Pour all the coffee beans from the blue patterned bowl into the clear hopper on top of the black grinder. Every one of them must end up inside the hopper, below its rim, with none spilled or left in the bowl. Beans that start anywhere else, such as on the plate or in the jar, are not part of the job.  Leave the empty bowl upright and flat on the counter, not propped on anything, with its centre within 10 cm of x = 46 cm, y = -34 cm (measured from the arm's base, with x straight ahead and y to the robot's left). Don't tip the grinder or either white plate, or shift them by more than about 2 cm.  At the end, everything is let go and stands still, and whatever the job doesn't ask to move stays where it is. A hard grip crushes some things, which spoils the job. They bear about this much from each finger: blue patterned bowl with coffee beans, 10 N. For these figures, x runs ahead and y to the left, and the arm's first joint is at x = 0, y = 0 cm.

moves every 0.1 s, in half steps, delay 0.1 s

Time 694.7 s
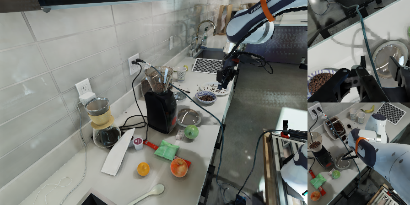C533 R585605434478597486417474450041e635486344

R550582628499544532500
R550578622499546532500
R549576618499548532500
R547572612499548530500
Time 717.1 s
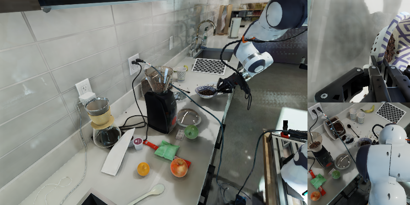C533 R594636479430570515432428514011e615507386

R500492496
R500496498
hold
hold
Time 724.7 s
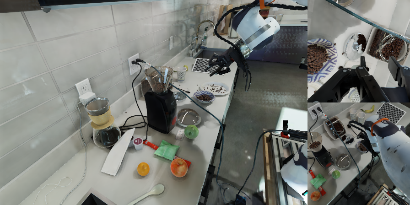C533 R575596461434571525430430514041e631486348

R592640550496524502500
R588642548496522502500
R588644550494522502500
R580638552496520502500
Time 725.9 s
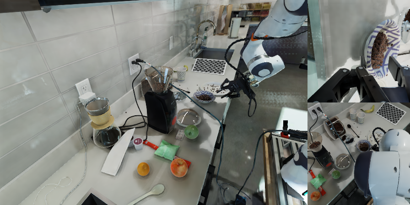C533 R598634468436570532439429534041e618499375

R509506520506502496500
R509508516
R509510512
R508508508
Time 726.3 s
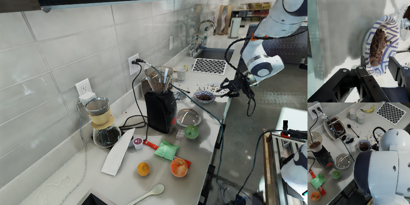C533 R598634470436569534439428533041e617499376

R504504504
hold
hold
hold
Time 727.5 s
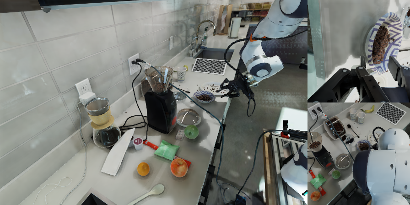C533 R599635472437570534438429533040e616500377

R486524503498502502491
R480538505
R474546509
R471550513
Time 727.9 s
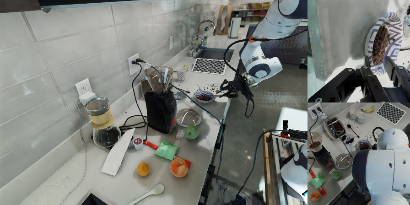C533 R597637472437570535440428535030e615501378

R473548517
R473544521
R475540521
R475536521
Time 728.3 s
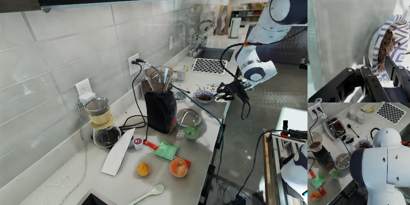C533 R594642473438570535439429535030e612504381

R477532519502496500489
R477528517502496500489
R483522513500498500490
R490516510
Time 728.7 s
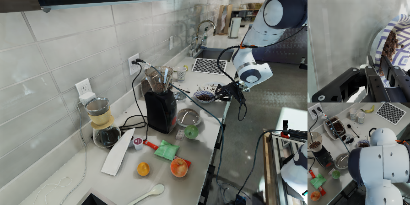C533 R591646475438570535439429534019e610507384

R494512508
R496510508
R496510506
R496510506
R496510504
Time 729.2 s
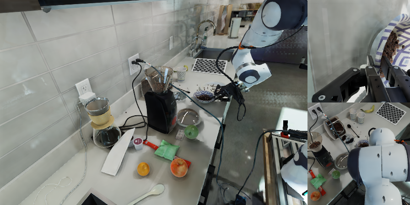C533 R590646475438570534439429534019e609508384

R498508504
R500504504
hold
R502498502
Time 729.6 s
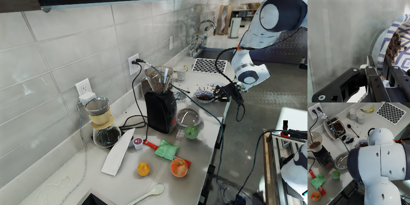C533 R590648476438570534438429534019e609509385

R502496500
R500496498
R498496498
R498496496
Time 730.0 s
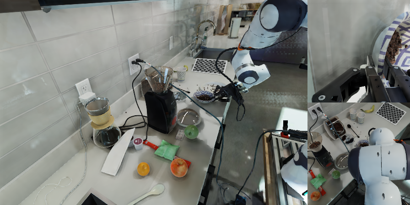C533 R590647476438570534439429534019e609509385

R498496498
R498496498
R498496498
R498496498
R498496498
R498496498
R498496498
R498496498
R498496498
R498496498
R500498496
R500498496
R500500496
R500500496
R500498494
R500496494
R500496494
R500496496
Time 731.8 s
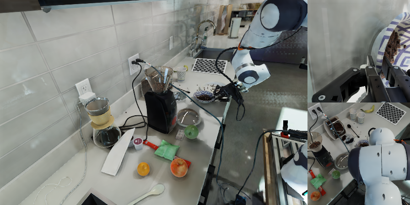C533 R590647476437570534439429534019e609508385

R500498496500498500492
R500500496500498500492
R500500496500498500493
hold
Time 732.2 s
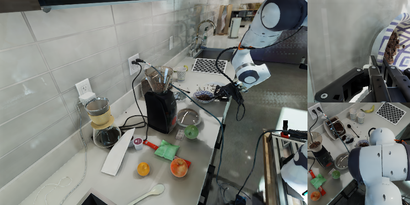C533 R590647476437570534439428534011e610508385

hold
hold
hold
hold
hold
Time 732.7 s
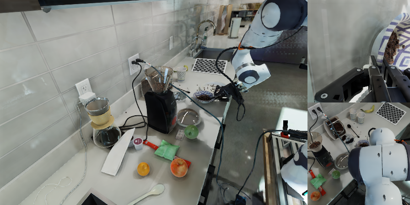C533 R590647475437570534439428534011e610508385

R502494500
R502486502
R502472502
R500458502
R500448502
R498442500
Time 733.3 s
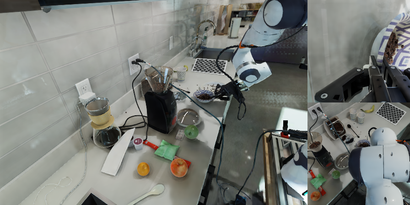C533 R590643476436570533438428532011e611506383

R498448500
R500458500
R500476500498504496500
R502490500498506496500
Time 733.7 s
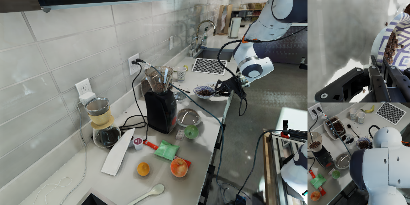C533 R589635475435568533439427531011e613503379

R504498502498506496500
R504502502496506494500
R504502504498506494500
R504502506498506494500
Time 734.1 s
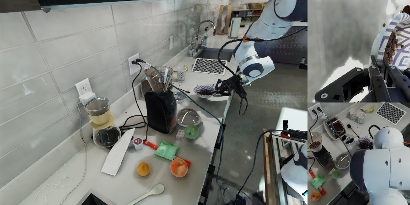C533 R589635475435568533439427532011e613502379

R502500506
R502498506
R502498504
R502500504
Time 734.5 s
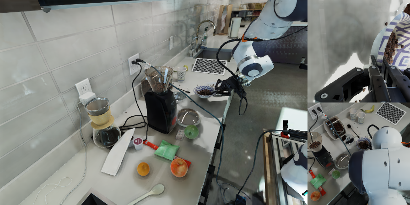C533 R590635475438570534438429533011e613501378

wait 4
R500490502
R500480502500496500500
R500452502502494500500
R498428500502490498500
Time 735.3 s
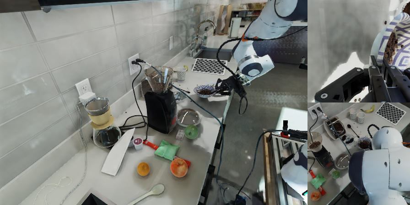C533 R590634475438570534438429533011e613501377

R498398500504488498500
R496376498506486496500
R496360494508482496500
R497352488508480494500
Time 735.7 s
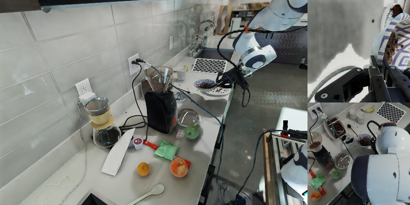C533 R590618478437571531434430526011e619495369

R483352473508478494500
R470356463506478494500
R444368447506476494500
R427380439506478494500
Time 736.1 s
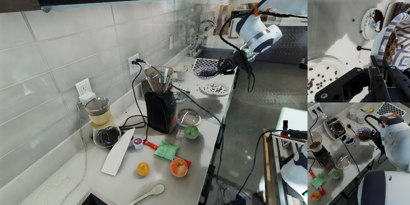C533 R586596476436572527430431516011e627489357

R411396430506478494500
R403406426506480492500
R397414425506480492500
R395420427506480492500
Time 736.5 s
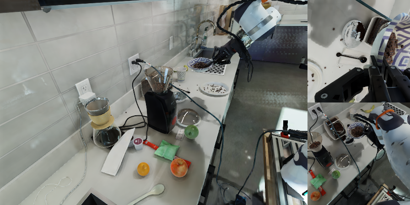C533 R572580467435572523427432506011e633486346

R395422431506480492500
R397426435506482492500
R396428443506482492500
R394428451506482492500
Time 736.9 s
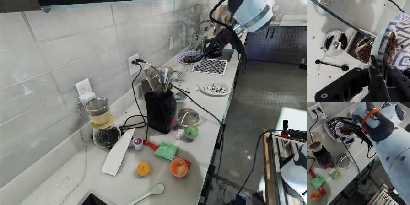C533 R557568459435573519425434497011e636485340

R393434465506482492500
R393440473506484492500
R403454482504486492500
R410466488502486492500
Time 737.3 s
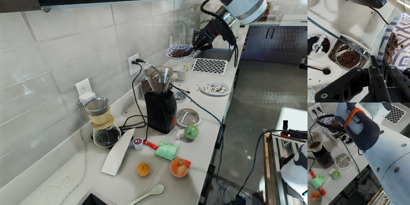C533 R541556452434573517425435488011e636485337

R430482497500490492500
R446494504498492492500
R466506506496494492500
R480512509496494492500
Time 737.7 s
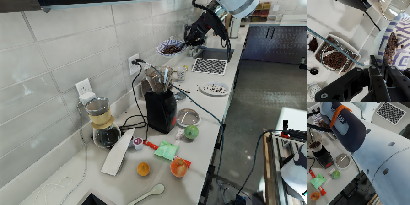C533 R530550449434573517425437483011e634485338

R488516507496496494500
R492516506494496494500
R492516504494496494500
R492516504494496494500
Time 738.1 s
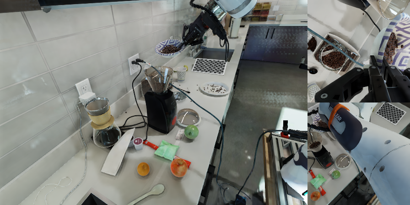C533 R530550450435574517424437483011e633485339

R494514504496496494500
R496510504
R500506504
hold
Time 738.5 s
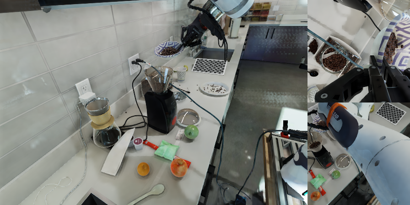C533 R528552450437576514423439483011e631485341

R504498500
R504496498
R502496496
R500498494
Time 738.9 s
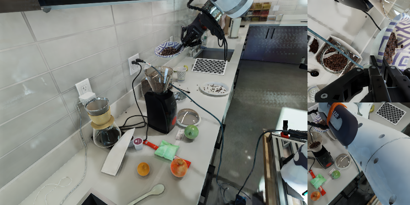C533 R529552451437576514423439483011e631485341

R500498494
R500498494
R502498496
R504498496
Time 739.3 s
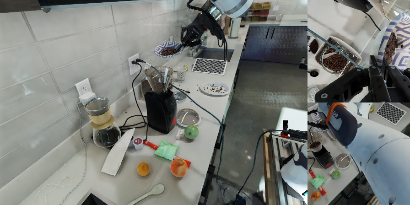C533 R528552451437576514423439483011e631485341

R504498498
R502500496
R502500496
R502502496
R502504496
R502504496
hold
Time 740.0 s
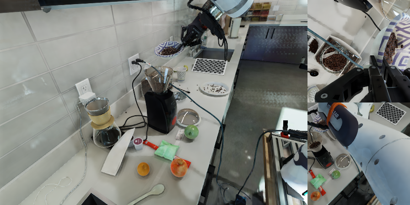C533 R529552450437576514423439483011e631485341

hold
hold
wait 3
R494502492504500500500
R491504484506500498500
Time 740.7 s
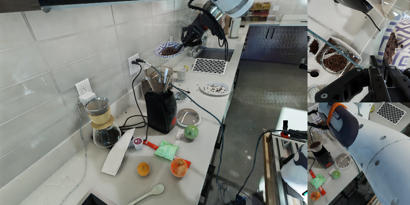C533 R529552450437576514423439483011e631485340

R482508463514500495500
R474508447522502493500
R474502447533502487500
R480496453541502484500
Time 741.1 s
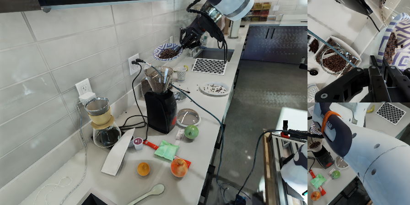C533 R526554445439577519421443478011e633485337

R489486467545502482500
R497478480547502480500
R501476488547502480500
R500476490547502480500
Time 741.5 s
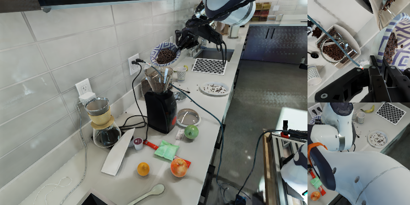C533 R523551439449577538415461465011e635485330

R498478490547502480500
R497482488545502482500
R497484488541502484500
R496484490537500486500
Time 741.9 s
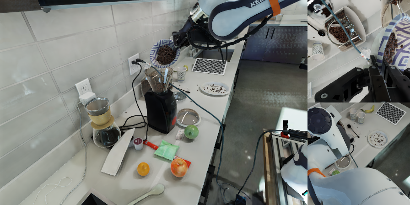C533 R522549436457573554411478459011e633485324

R498484490533500485500
R496482492533500487500
R494482492531500489500
R494482490531500489500
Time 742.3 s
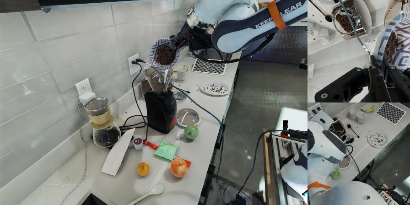C533 R521548433464565567410496456011e630487316

R494482490531500489500
R492482490531500489500
R493480488531500489500
R491480488531500489500
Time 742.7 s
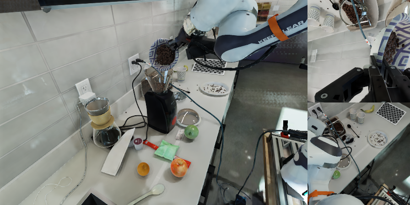C533 R520547431469559575410508456011e625488310

R491478486530500491500
R491478486530500491500
R491478484531500489500
R489476483533498489500
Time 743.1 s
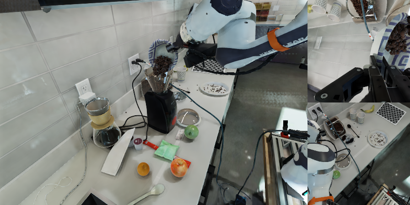C533 R518547428474549583411522459011e619493301

R487476481533498489500
R487476481535498490500
R485476479535498488500
R483476477537498488500
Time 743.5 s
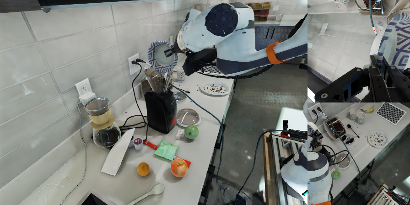C533 R517547425477538590414535463011e613499291

R483476479533498489500
R485476483528498493500
R486476489518496497500
R488476495512496501500
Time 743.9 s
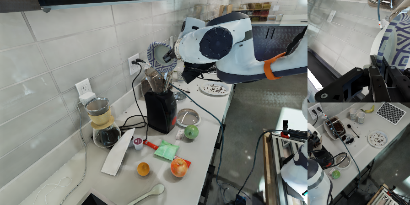C533 R516547422480528594416545469011e608506284

R486478499506496504500
R484480499502494504500
R480482499500494504500
R482484499500494504500
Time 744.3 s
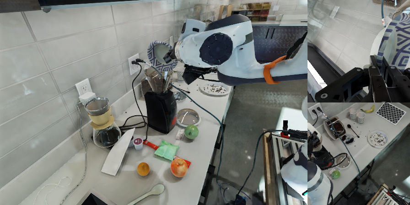C533 R516546422479525595417546470011e607509281

R486484499
R490488500
R496492500
R498496500
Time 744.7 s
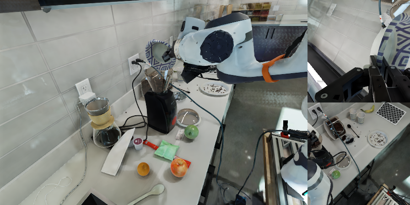C533 R515544422477524594417545468011e606509281

hold
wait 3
R504500504494500504500
R508498510488502505500
R515498523473500513500
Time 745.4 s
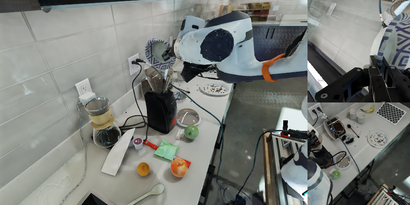C533 R515543423477524594416544469011e607507282

R517502531459500520500
R522512541443498525500
R522524547431496527500
R522538553423494529500
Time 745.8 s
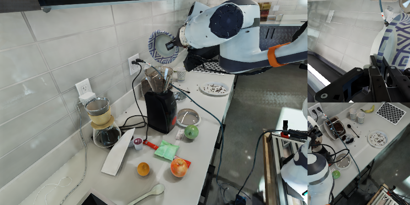C533 R520537427475532591411529465011e614501289

R520552553419494526500
R520562551419492524500
R516564545419490522500
R518564539421488520500
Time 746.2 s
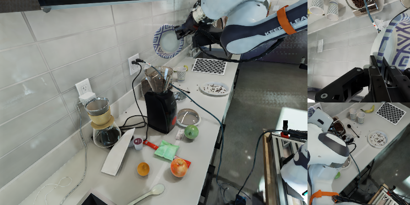C533 R527536437465555576409497460011e630489308

R521562533423488521500
R529568527425486521500
R535572524427484523500
R543580520429484525500
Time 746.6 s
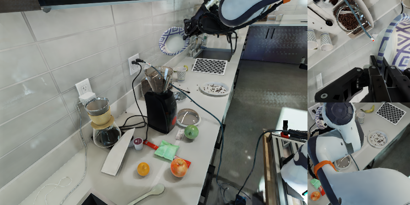C533 R536540447453571553412468465011e640486324

R547584518429486527500
R555592519433494531500
R559596521436500533500
R565608523447510532500
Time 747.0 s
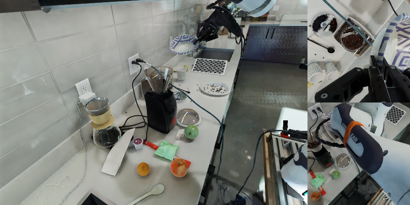C533 R552551456440575527420442484011e643485333

R569616521453518528500
R569626517463524524500
R570634509469528521500
R568644503475528517500
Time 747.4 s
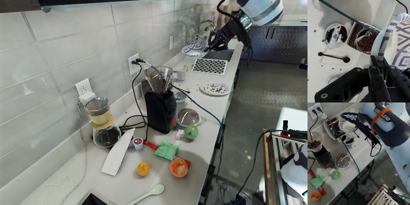C533 R567563463434571524428431506011e643486338

R570650505481532513500
R562660501488530509500
R554668498490530508500
R537676490492522504500
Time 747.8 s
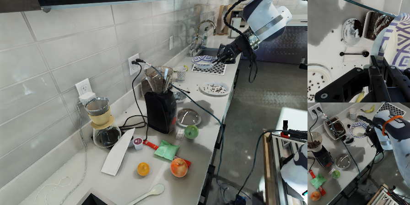C533 R582582467434568532437427526011e640486343

R523684485494516500500
R507682482496508498500
R495678482
R485664483498494498500
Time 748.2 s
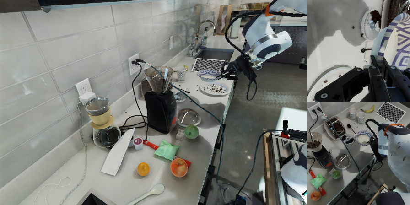C533 R590608466437568538442427536011e629488354

R481652487500492500500
R482636495502490500500
R480624501502492502500
R478610503502492502500
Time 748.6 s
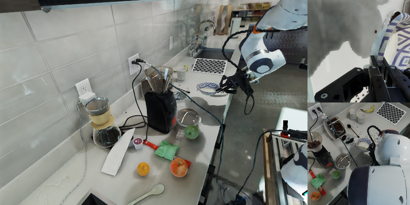C533 R591628464438569537441428536011e616494365

R474598503502492502500
R472582503502492502500
R472568501504494504500
R472554501504494504500
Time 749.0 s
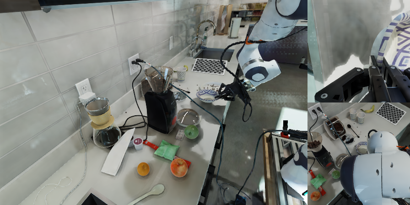C533 R591640464439571536439429536011e609500373

R472544499504494506500
R474536497504494506500
R474530497504496506500
R474522497504496506500
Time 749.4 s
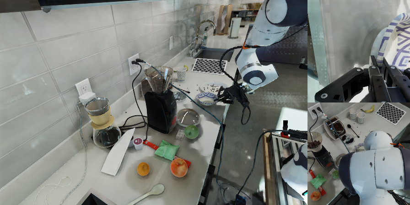C533 R591644464439571535439429536011e606503377

R472516495504496506500
R472512495504494506500
R472510495504494506500
R472510493504494506500
